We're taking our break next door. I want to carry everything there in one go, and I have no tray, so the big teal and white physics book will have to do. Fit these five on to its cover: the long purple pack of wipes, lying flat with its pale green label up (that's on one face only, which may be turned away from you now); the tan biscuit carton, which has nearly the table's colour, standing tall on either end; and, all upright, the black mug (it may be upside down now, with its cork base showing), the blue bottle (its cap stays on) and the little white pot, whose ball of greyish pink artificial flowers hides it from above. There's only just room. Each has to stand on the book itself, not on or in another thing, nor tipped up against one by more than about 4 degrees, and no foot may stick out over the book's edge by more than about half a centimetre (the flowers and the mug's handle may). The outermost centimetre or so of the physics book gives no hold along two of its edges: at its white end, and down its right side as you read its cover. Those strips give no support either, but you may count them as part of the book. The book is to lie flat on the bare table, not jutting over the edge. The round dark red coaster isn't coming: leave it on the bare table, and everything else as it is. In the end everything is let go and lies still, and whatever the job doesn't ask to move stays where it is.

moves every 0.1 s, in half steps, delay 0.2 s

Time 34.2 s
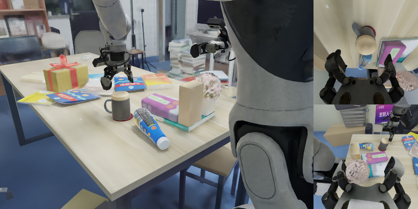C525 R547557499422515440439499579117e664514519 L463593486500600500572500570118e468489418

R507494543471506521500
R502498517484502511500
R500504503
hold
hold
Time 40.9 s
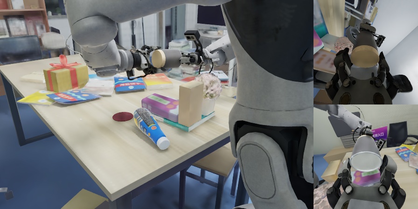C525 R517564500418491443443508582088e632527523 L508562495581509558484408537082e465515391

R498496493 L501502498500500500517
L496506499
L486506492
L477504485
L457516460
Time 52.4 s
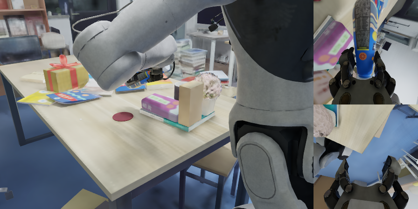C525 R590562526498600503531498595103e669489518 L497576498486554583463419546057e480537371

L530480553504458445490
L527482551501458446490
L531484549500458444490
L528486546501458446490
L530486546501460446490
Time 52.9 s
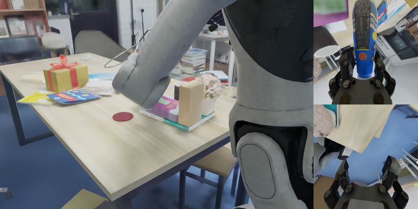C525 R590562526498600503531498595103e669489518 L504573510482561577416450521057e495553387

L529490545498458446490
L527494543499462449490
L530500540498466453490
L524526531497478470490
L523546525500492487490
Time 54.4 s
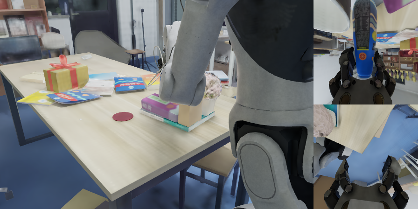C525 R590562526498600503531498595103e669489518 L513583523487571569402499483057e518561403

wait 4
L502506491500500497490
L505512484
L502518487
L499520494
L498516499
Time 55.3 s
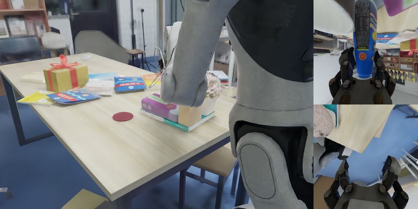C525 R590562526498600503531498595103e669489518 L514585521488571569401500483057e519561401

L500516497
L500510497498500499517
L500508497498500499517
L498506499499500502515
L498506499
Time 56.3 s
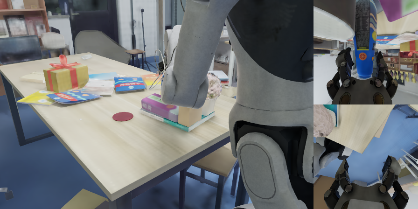C525 R590562526498600503531498595103e669489518 L514588521488571569402500483072e519561400

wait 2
L500492493
L501484486
L501466473
L498456463
L489444462
L482440461
L485438453500500500500
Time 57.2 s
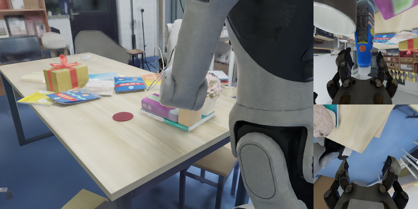C525 R590562526498600503531498595103e669489518 L514579514488572569401499483072e517562396

L489440442498500503500
L492456454502500501500
L493472470505500496500
L496490482
L498496493
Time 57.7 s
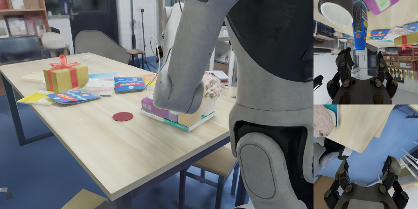C525 R590562526498600503531498595103e669489518 L511568503488572569401500483072e514561392

hold
hold
hold
hold
hold
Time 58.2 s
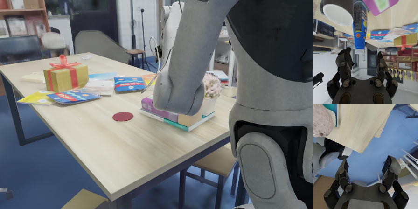C525 R590562526498600503531498595103e669489518 L511567502488571569401500483072e514561390

hold
hold
hold
hold
hold
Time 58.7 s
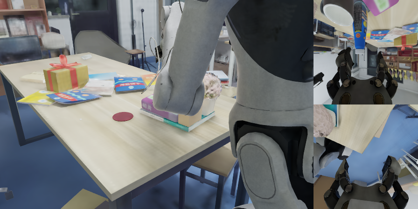C525 R590562526498600503531498595103e669489518 L511567502488571569401500483072e514561390

hold
hold
hold
hold
hold
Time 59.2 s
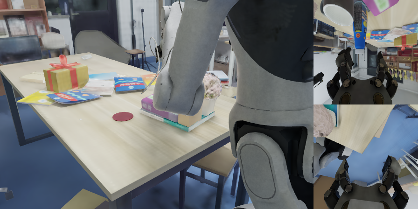C525 R590562526498600503531498595103e669489518 L511567502488571569401500483072e514561390

done
